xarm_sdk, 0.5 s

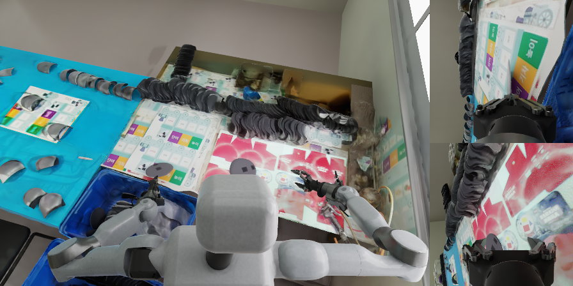R 468 -398 109, 62 54 -57, -43 -37 -82, 89. L 487 348 75, 86 3 -52, -52 -3 -86, 2. Camera -125 -8 1347, 55 2 -84, 1 -100 -2
right.set_servo_cartesian([467.7, -398.0, 109.4, -124.8, 0.1, -49.2])
right.set_gripper_position(846)
left.set_servo_cartesian([487.1, 348.3, 75.0, -121.1, -0.2, -87.6])
left.set_gripper_position(21)

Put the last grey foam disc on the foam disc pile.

right.set_servo_cartesian([467.6, -398.0, 109.2, -124.8, 0.2, -49.2])
left.set_servo_cartesian([503.7, 279.9, 108.5, -122.5, 0.0, -113.6])
left.set_gripper_position(0)
